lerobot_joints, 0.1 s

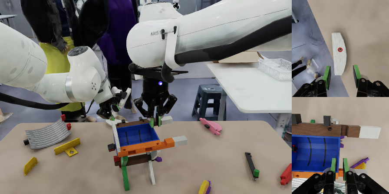R joints 42 10 -6 -98 1 108 20, 489 -34 198, 0 2 -100, 31 -95 -2, 17. L joints -29 25 10 -101 -15 151 103, 711 138 100, 37 -21 -91, -85 32 -42, 48. Camera -90 -28 567, 90 3 -44, 3 -100 -2
{"right_j1.pos": 42.2, "right_j2.pos": 10.0, "right_j3.pos": -5.6, "right_j4.pos": -97.9, "right_j5.pos": 1.2, "right_j6.pos": 108.1, "right_j7.pos": 20.0, "right_grip.pos": 20, "left_j1.pos": -29.3, "left_j2.pos": 25.2, "left_j3.pos": 9.8, "left_j4.pos": -100.7, "left_j5.pos": -15.0, "left_j6.pos": 151.3, "left_j7.pos": 102.6, "left_grip.pos": 55}

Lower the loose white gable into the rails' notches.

{"right_j1.pos": 42.2, "right_j2.pos": 10.0, "right_j3.pos": -5.6, "right_j4.pos": -97.9, "right_j5.pos": 1.2, "right_j6.pos": 108.1, "right_j7.pos": 20.0, "right_grip.pos": 19, "left_j1.pos": -30.3, "left_j2.pos": 28.3, "left_j3.pos": 11.0, "left_j4.pos": -97.7, "left_j5.pos": -12.8, "left_j6.pos": 150.9, "left_j7.pos": 100.4, "left_grip.pos": 55}
